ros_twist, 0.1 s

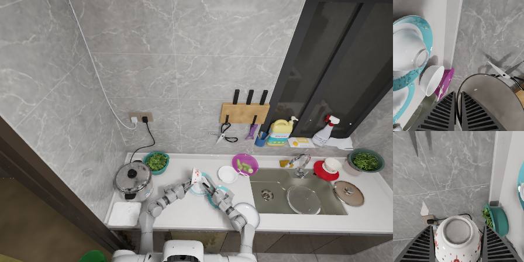R 560 -108 236, 80 60 4, -6 14 -99, 82. L 579 -25 197, 68 -71 -18, 38 14 91, 8. Camera -116 -33 1420, 70 -1 -71, 1 -100 2

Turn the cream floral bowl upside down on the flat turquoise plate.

right_twist: {linear: {x: 0.035, y: 0.053, z: 0.016}, angular: {x: 0.02, y: 0.01, z: -0.01}}
right_gripper: {position: 0.083}
left_twist: {linear: {x: 0.000, y: 0.000, z: 0.000}, angular: {x: 0.00, y: 0.00, z: 0.00}}
left_gripper: {position: 0.000}
